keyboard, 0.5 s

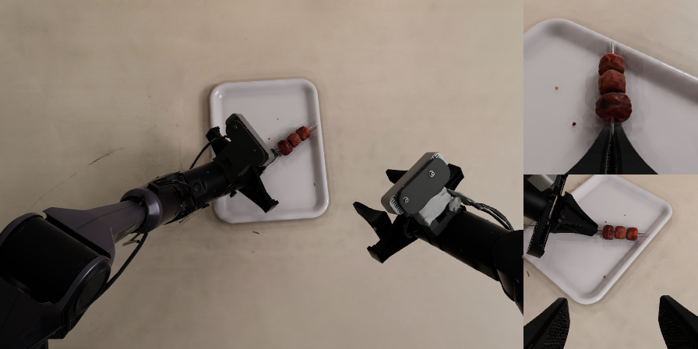R 165 721 195, -52 67 53, 72 0 70, 61. L 12 857 296, 63 60 49, 60 1 -80, 2. Camera 883, 0 96 29, 100 0 0

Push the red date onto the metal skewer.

L> a2 f2 j1 x2
